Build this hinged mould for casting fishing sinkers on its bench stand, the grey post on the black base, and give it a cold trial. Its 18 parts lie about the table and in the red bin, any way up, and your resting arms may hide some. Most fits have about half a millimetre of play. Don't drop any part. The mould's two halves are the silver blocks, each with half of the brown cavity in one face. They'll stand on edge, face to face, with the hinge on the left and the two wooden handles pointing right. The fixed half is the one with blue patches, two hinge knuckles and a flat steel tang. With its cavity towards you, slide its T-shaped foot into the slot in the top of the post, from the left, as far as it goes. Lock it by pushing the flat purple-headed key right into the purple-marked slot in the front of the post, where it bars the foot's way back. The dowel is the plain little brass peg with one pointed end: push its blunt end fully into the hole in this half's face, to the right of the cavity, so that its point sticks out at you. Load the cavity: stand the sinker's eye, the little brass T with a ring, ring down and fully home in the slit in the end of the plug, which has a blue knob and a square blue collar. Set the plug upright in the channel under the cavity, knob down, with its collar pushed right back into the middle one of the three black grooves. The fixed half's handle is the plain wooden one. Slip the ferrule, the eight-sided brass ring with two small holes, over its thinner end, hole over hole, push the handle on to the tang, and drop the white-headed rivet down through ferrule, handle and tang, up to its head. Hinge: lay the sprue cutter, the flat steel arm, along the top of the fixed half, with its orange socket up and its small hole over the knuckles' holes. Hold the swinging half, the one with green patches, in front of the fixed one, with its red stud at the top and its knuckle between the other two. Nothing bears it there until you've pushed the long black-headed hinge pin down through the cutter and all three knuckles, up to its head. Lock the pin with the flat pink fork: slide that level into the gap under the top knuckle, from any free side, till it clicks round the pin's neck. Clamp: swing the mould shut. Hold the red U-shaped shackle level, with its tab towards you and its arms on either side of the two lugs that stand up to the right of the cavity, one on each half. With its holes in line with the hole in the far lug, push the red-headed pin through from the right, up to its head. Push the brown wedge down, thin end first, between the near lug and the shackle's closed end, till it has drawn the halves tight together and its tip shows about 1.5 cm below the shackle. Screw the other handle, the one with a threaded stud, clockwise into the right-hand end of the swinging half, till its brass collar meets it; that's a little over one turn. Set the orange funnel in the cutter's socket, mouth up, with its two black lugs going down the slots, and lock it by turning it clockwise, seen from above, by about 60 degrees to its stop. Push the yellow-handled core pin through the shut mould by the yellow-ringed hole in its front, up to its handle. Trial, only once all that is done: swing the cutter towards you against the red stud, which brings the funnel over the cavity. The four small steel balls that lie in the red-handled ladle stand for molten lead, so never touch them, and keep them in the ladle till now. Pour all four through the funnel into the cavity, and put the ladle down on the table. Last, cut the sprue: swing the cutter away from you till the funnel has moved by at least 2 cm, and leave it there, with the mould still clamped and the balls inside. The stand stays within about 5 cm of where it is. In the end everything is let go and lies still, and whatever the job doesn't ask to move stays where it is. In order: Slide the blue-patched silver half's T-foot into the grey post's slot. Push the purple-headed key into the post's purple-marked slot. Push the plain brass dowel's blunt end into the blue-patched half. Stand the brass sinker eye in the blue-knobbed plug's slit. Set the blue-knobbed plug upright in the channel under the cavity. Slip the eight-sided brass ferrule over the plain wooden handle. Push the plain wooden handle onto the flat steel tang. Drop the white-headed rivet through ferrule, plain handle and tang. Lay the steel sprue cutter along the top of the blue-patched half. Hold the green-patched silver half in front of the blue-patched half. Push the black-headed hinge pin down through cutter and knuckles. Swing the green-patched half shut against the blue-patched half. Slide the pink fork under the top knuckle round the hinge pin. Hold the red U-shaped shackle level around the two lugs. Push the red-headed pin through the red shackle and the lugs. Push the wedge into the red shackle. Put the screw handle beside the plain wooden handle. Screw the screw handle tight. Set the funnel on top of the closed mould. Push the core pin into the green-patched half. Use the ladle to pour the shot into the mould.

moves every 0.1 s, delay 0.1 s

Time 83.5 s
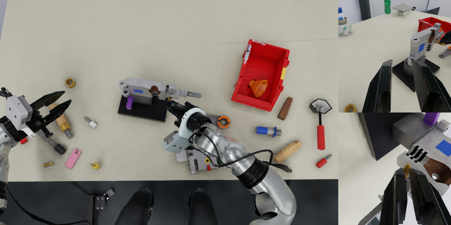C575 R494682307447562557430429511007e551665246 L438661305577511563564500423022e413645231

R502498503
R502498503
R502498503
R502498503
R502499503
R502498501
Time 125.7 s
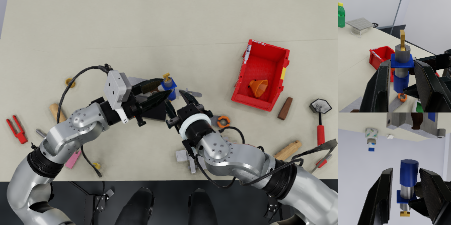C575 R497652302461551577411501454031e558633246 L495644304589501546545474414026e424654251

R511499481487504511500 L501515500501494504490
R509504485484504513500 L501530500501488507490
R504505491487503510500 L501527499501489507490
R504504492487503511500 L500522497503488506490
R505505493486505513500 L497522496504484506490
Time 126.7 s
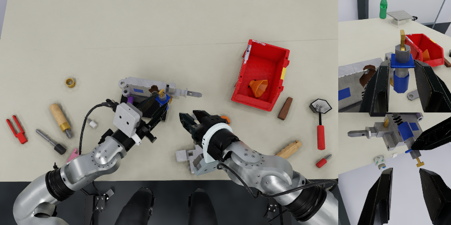C575 R504653292451562561414456476031e563630234 L491662303563508577578487438026e424665244

R506498497485508518500 L489521494505480505490
R506498498485509518500 L490522492505480505490
R506497498485509518500 L491523491505480506490
R507498498484509518500 L493522490506480505490
R507498498484509518500 L495521491507481505490
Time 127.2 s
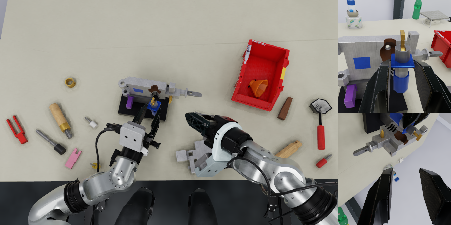C575 R507652291443561555426433497031e565630230 L485672301535506594594495465026e429674239

R507499498484508518500 L498526502506486504490
R507500498484509518500 L502530513504491503490
R507502498483508517500 L503528516502496502490e517512497
R506502497483508517500 L505524513e513509498
R507502498483509517500 L503512506
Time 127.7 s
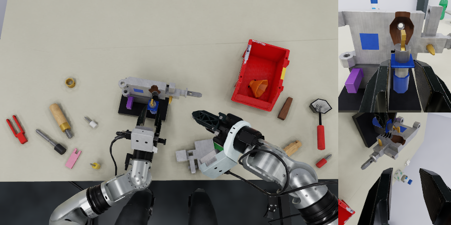C575 R509651290434556550446418521031e565629227 L484682305517501599599500483026e437682237

R507503497483509517500 L503505501
R506503498483509518500 L504500498
R507504498483509518500 L505500497
R507504498483508517500 L505500497
R507504498483508517500 L505499496
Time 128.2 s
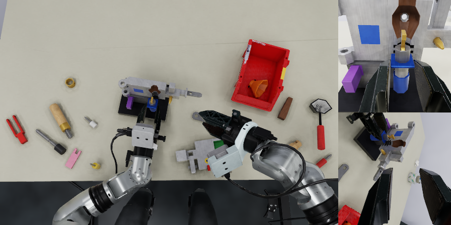C575 R511652289427550547468415542031e566629225 L484685307516501599599501484026e438682237

R506504498483508517500 L505500497
R506505498482508517500 L504500497
R507505498482508517500 L502500498
R507505498482508517500
R508506499483509517500
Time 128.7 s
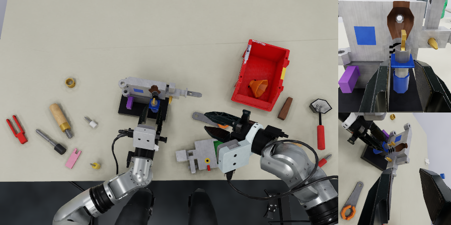C575 R514653288420541544497424565031e566629223 L485684306518500598598501482026e438682237

R507506499483509517500
R508506499483509517500
R509506500483509518500
R510506501484509517500
R511506501484510517500
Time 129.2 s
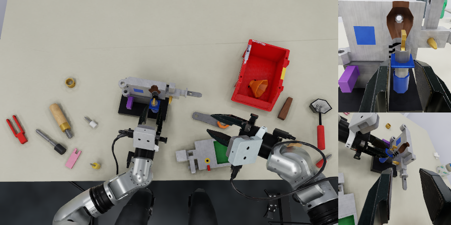C575 R516656287416531545522443579031e566629222 L485684306518500598598501482026e438683237

R512506502484511517500
R514506503484511517500
R515506503485512517500
R517507504486513517500
R518507504487513516500
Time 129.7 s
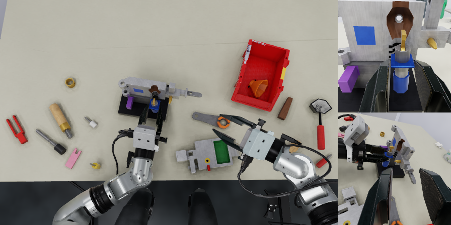C575 R521658288417520552545468584031e566630221 L485684306518500598598501482026e438683237

R516507505488512514500
R515506504490510511500
R513506503492508508500
R513506502493508506500
R512505502494508506500
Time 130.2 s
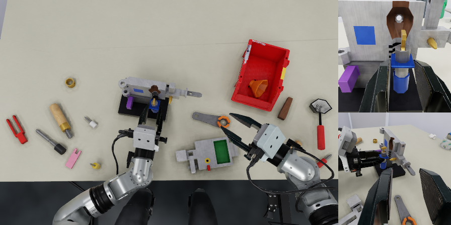C575 R526659290422513561559488580031e566630221 L485685306518500598598501482026e438683237

R512506502494507506500
R511506502494507506500
R509505501495505504500
R506505500497504503500
R505505499498503501500
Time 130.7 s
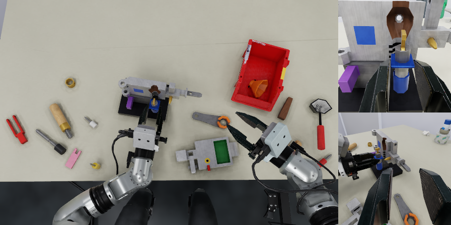C575 R529660291425511566566497575031e566630220 L485685306518500598598501482026e438683237

R504504499
R503503499
R503504499
R503503499
R502502499
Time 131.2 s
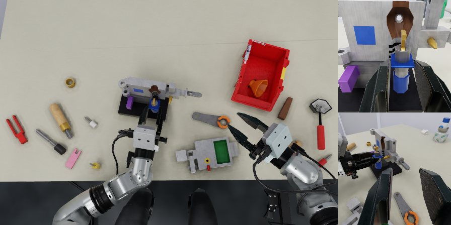C575 R530661291426512567567498574031e566630220 L485685306518500598598501482026e438683237

hold
hold
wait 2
L500501502
L499501503501500501490
L499502504
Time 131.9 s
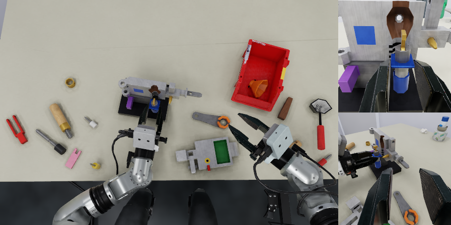C575 R530661290427512567568498574031e566630220 L485685306518501598598501482026e438683237

L499500504501499501490
L499499505
L501498505
L501498505
L500498505
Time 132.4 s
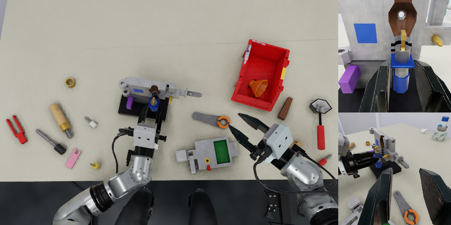C575 R530661290427512567568498574031e566630220 L484686307517501599598503483026e439682237

L500498504
L501498504
L501498504
L501499504
L501499504
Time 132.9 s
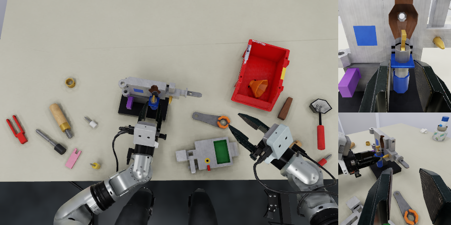C575 R530661290427512567568498574031e566630220 L485686308517500599598503483026e439682238

L501498504
L500498504
L500498504
L500498504
L500498503
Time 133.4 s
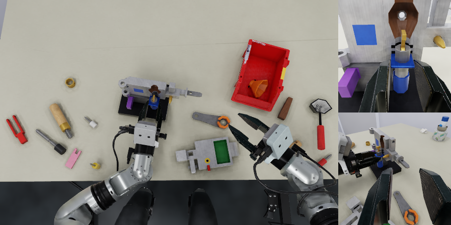C575 R530661290427512567568498574031e566630220 L485686309517500599599503483026e439682238

L500498503
L501498503
L501498503
L501498503
L501497502
L501497500
L501496498
L502495497
L501497499
hold
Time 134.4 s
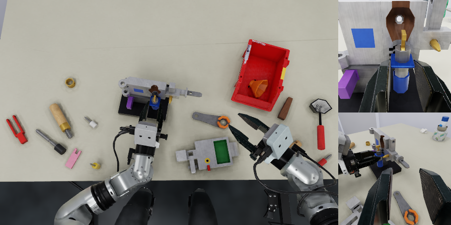C575 R530661290427512567568498574031e566630220 L485685308518500598598503482026e439682238

L500500502
L500500503
L500501504
L500500504
L501499504
L501498504
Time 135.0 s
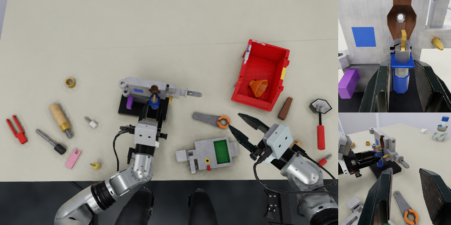C575 R530661290427512567568498574031e566630220 L485685309517501599598504483026e439682238

L501498504
L501498503
L500499502
L500498502
L500498502
L500499502
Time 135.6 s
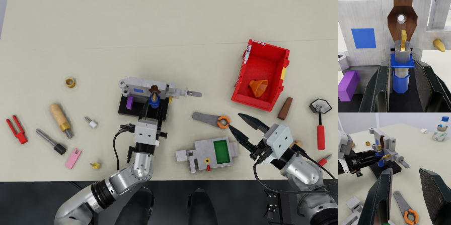C575 R530661290427512567568498574031e566630220 L485685309517500599598504483026e440682239

hold
hold
hold
hold
L501499503500500499490
L501499505499500498490
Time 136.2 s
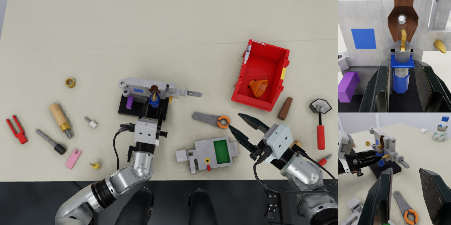C575 R530661290427512567568498574031e566630220 L485685310517501599599503483026e440682239

L501499506
L501499505
L500499504
L500499504
L500499503
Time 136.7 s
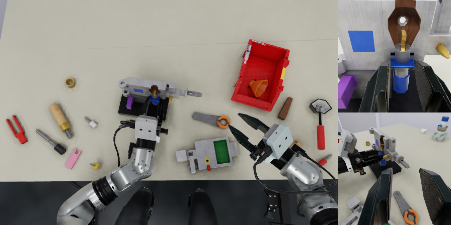C575 R530661290427512567568498574031e566630220 L485685312517501599599501483026e441682240

hold
hold
hold
L500500500
L500500498
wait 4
L501500499500500500514
L501500499500500500512
